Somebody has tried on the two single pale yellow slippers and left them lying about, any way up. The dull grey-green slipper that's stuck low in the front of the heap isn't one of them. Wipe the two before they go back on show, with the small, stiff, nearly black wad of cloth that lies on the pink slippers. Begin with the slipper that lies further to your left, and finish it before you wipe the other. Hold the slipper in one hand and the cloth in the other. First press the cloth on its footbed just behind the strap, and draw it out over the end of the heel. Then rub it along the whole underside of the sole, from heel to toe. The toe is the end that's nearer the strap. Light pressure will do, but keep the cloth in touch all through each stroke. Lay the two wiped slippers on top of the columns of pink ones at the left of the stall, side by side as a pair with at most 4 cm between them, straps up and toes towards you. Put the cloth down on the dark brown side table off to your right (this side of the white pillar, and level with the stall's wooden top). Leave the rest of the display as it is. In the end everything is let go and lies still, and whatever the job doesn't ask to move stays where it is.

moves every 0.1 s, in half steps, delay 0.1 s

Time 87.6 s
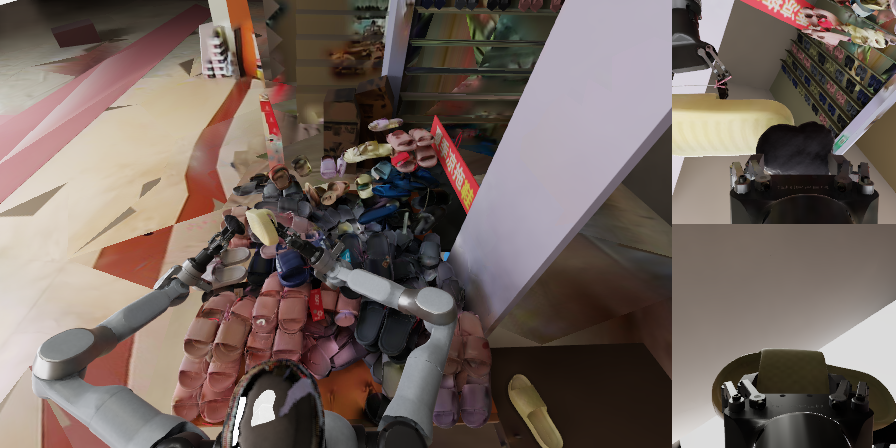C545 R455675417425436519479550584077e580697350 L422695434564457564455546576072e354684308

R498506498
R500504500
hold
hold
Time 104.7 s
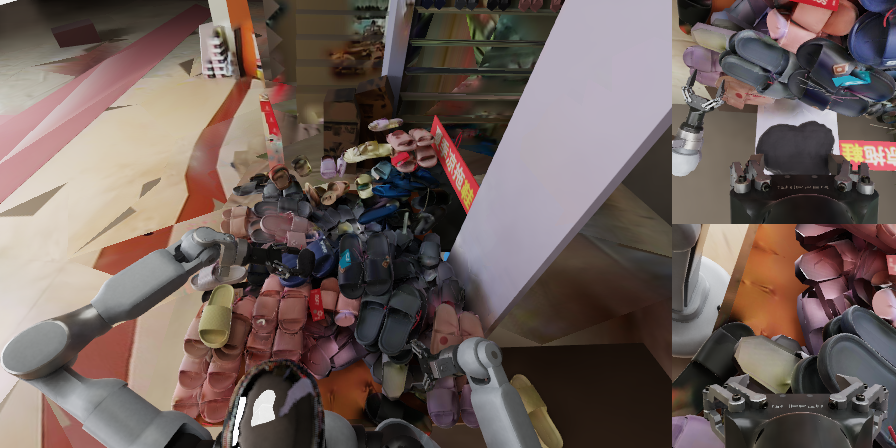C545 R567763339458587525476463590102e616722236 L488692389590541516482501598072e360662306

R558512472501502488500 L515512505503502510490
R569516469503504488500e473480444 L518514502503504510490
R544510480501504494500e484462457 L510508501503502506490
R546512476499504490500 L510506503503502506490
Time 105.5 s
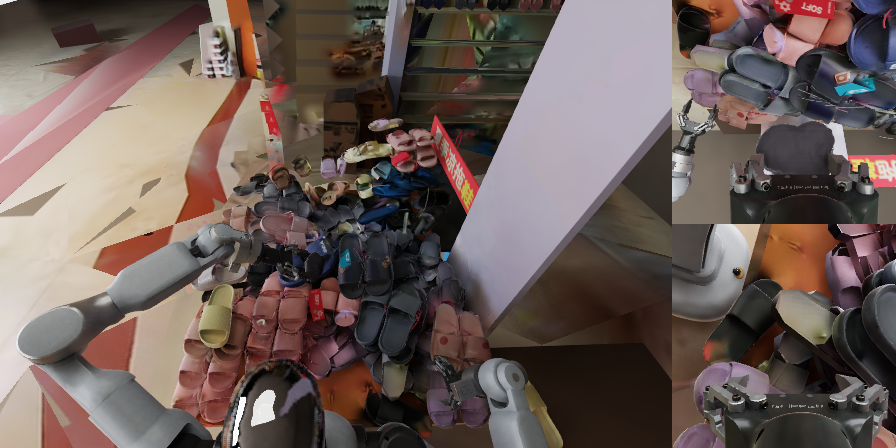C545 R589768328473592527474466590102e607712219 L494697389585551513488495599072e367656312

R557514470499504486500 L514510503503502508490
R567516468499504486500e477458466 L518514502503504512490
R544510478499502492500e488442477 L510508503503502508490
R548512475495504490500 L512506503503502506490e511498511
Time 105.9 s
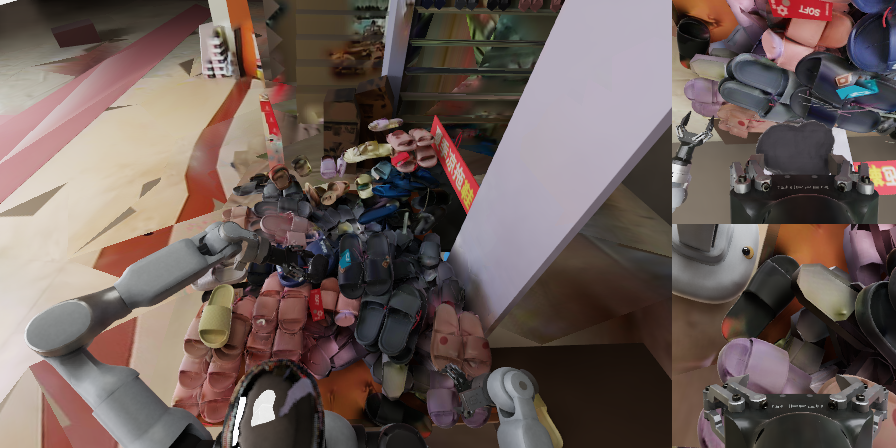C545 R599771324481594528473468591102e605707214 L497700389583555512490493599072e370654314

R560514474497504486500 L514512503505502508490
R570516471497504484500 L520516502505504510490
R544512480497504492500e489480489 L512510503503502508490
R543512484497504492500e495480492 L510510503503502508490
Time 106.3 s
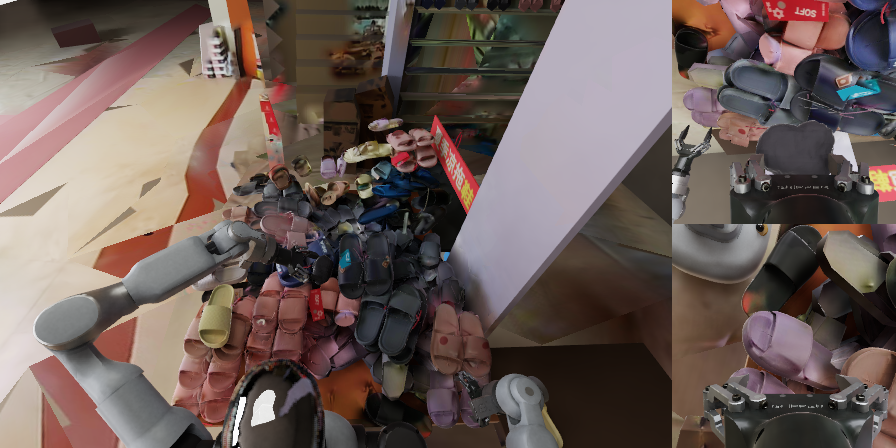C545 R610774319490596526472472592102e602702211 L500702389580559512493490599072e373652316

R560514480497504486500 L512512503503502508490
R570516479497504486500 L518514500503504510490
R547512486497504492500 L512510503503502508490
R549512491497504492500 L512508503503502506490
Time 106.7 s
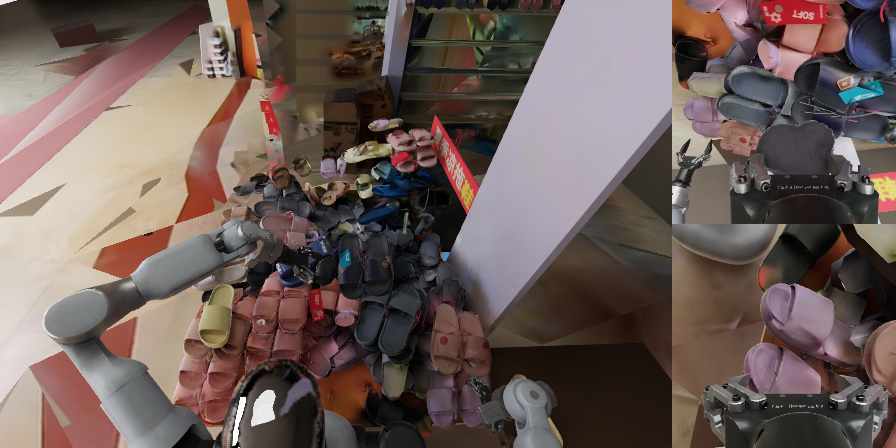C545 R621776315499597524472477593102e602700210 L503704389577563511495489599072e377650319

R562514492497504488500 L512510503503502508490
R571516491497504486500 L518514502503504510490
R546510498497502492500 L512510503503502508490
R546512502497504494500 L510508503503502508490
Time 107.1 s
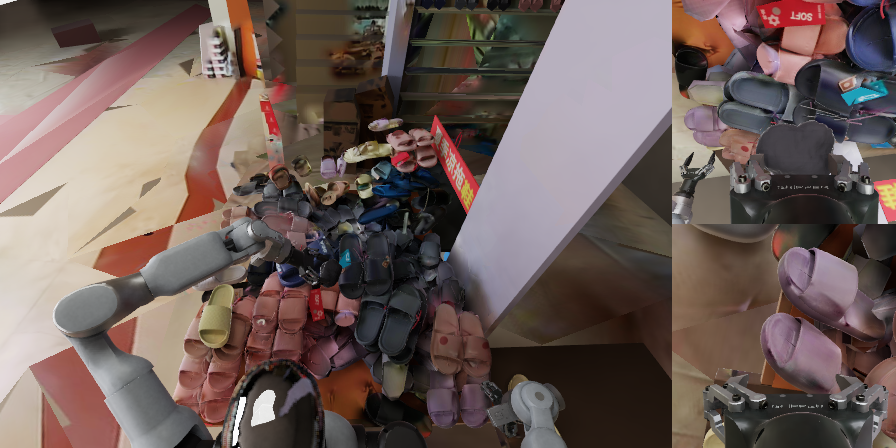C545 R634779313508597521473482595102e603700212 L506707389573568510499487599072e382648321

R563514504497504490500 L512512503505502508490
R573516503495504488500 L518514502505504510490
R549510503497502492500 L512508503503502508490
R547512508497502492500 L512508503503502508490
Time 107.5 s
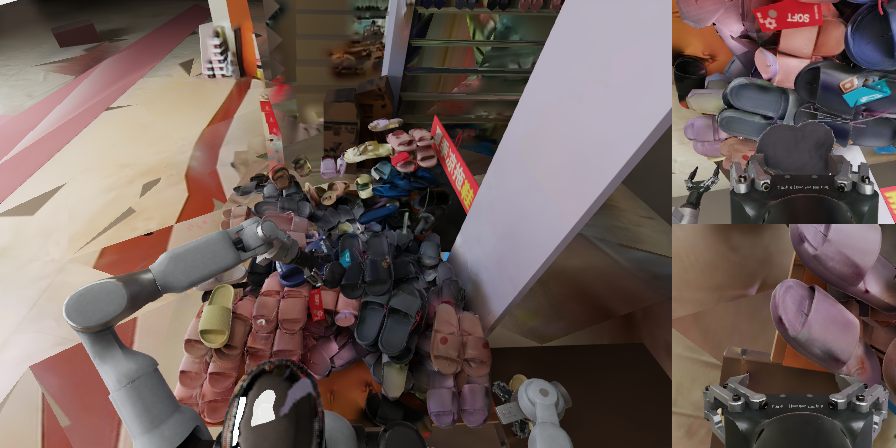C545 R646782313515597518474486596102e606701215 L509710389569572510502485599072e386646323

R561516510495504490500 L512510503505502508490
R570518516495504488500 L518512500505504510490
R549512511497502492500 L510508503503502506490
R545516514495502492500 L511506505503502506490
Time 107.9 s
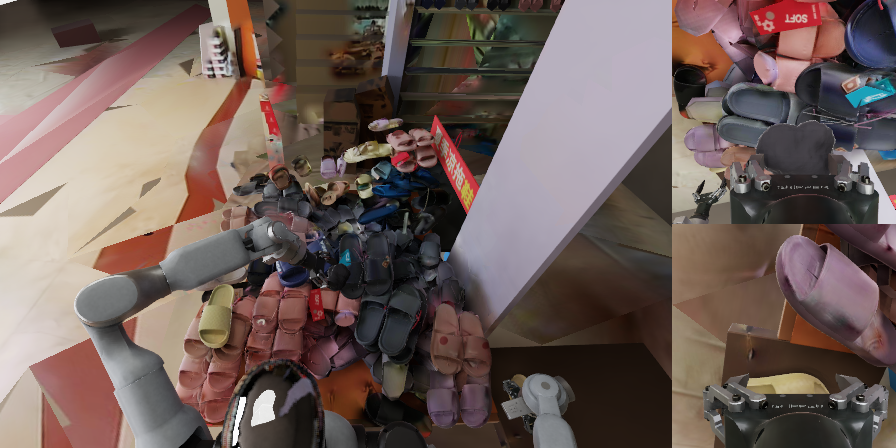C545 R657785315522596515475491596102e611701221 L512712389566575510505483598072e391644325

R558520519493504489500 L513510505503502510490
R567524526493504487500 L518516500503502512490
R546516518497502492500e519514530 L512508503505502506490
R540522520495500490500e519514534 L511508505505502506490
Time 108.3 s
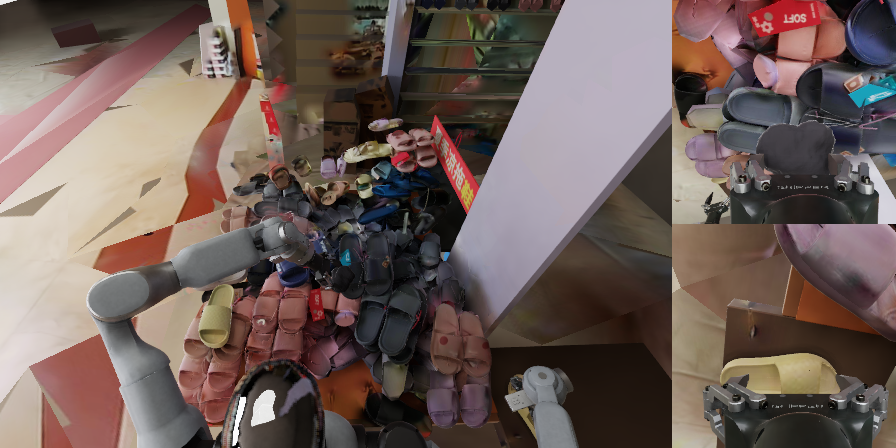C545 R667788318529595510476497597102e615701228 L515714389562578510508482598072e396642326

R547528528493500487500 L515510505505502508490e534480501
R545530534493500487500 L516514502503502510490e538480500
R532520521495502490500 L511506505505502508490
R522520518495500490500 L507506505503500506490
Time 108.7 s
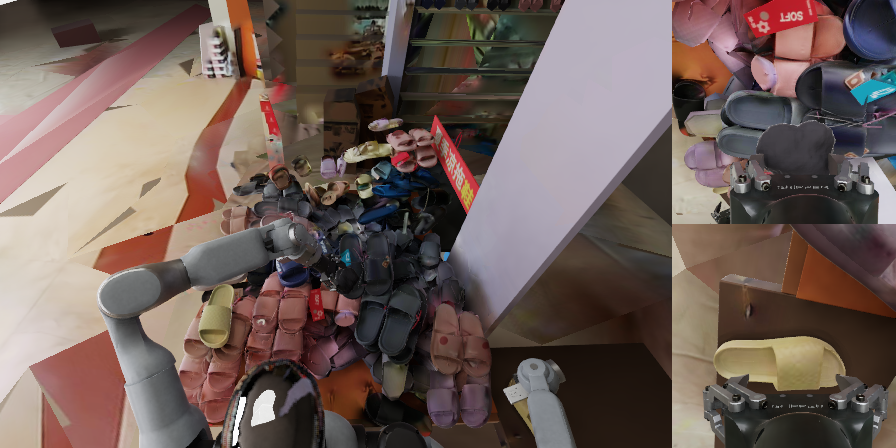C545 R676793323537593506476503597102e619702236 L518717389558581510511480597072e401639327

R516522521495498490500 L506506503503500506490
R510522519495498492500 L506506503
R509518515495500492500 L504504504502502504490
R509514511495500494500 L502504504
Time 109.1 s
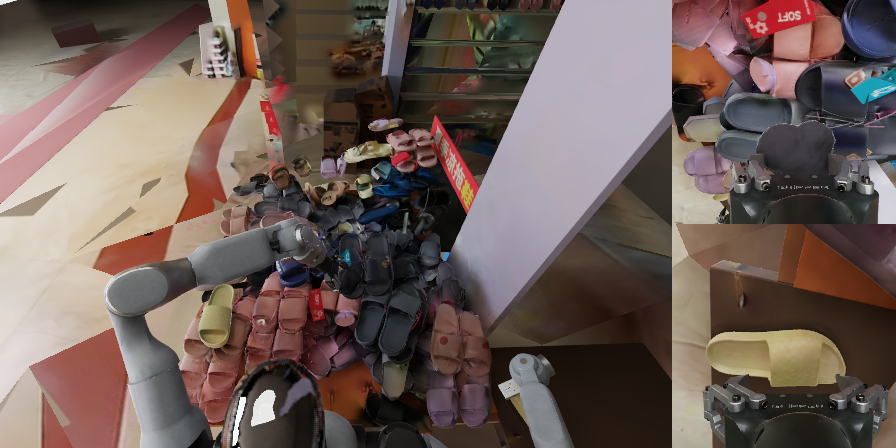C545 R679797326543590503476508597102e622701242 L520718389556582511512479597072e404639328

R507512511498498496500e506508518 L504504504502500504490
R507508507498498496500e503510512 L502502504
R505506510 L502502504
R505506512500500496500 L501500506502500502490
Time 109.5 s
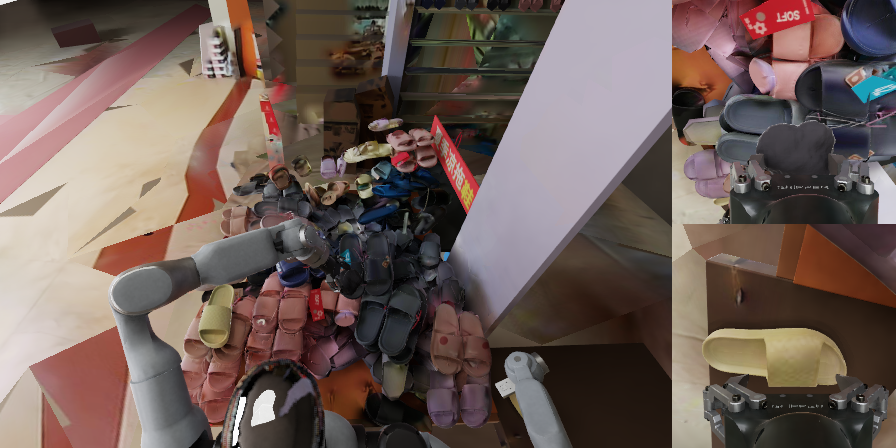C545 R680799328546589502475511596102e623702245 L521719389554583511513479597072e406638328

R505506510 L500502504
R503506510498500496500 L502502502
R505502506
R502502504
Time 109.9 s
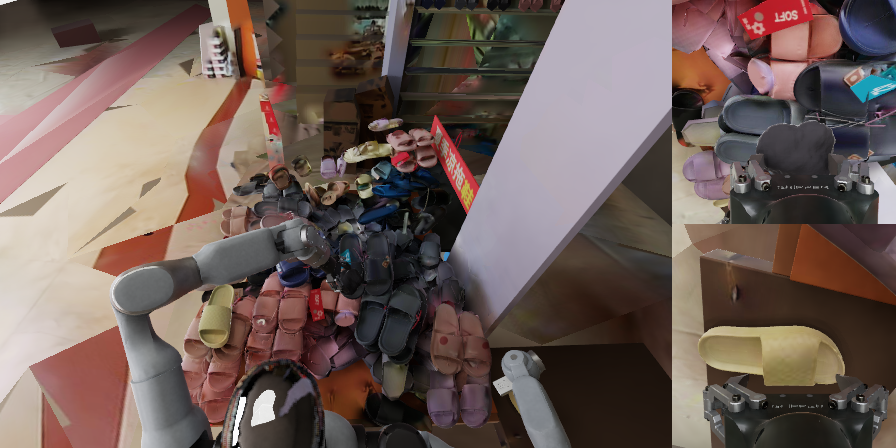C545 R681800329548588501476512596102e624702247 L521719389554584511514479597072e407638328

hold
hold
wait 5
R514524501
R530550501
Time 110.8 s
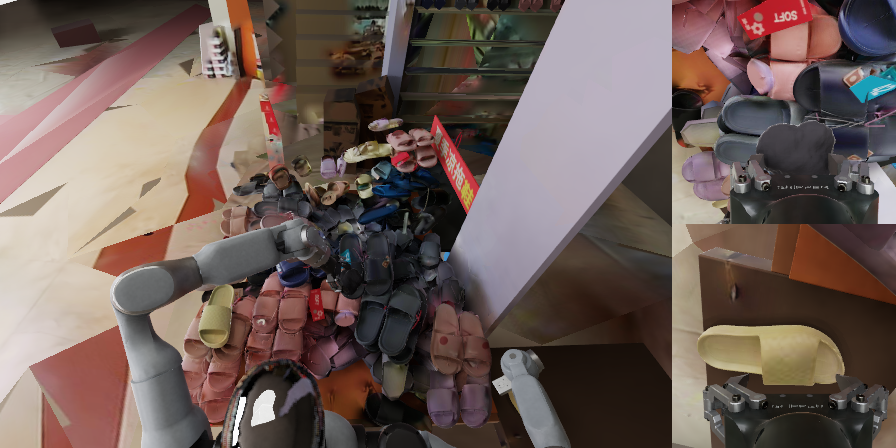C545 R682802330548588501476512596102e625701249 L521719390554584511514478597072e407638328

R526540494
R519528492
R516530500
R516530499
